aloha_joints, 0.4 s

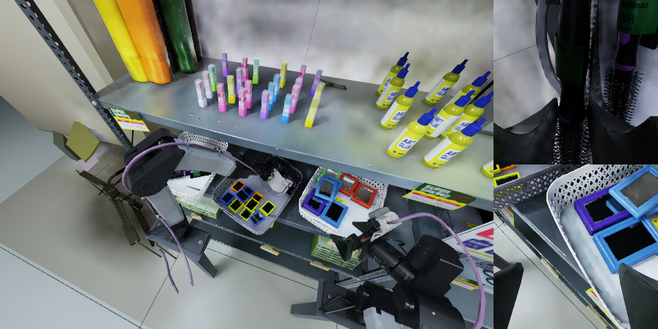R joints -3 12 22 -38 -44 -21, 162 -208 142, 66 67 -34, 71 -71 0, 86. L joints -38 92 49 3 -3 82, 365 80 92, 63 -42 -65, -59 28 -76, 25. Camera -120 1 700, 58 22 -79, 35 -94 0
[-0.665, 1.602, 0.851, 0.044, -0.053, 1.424, 0.29, -0.057, 0.209, 0.381, -0.671, -0.775, -0.364, 0.99]

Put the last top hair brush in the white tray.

[-0.678, 1.573, 0.859, 0.042, -0.069, 1.412, 0.00, -0.057, 0.209, 0.381, -0.671, -0.775, -0.364, 1.00]
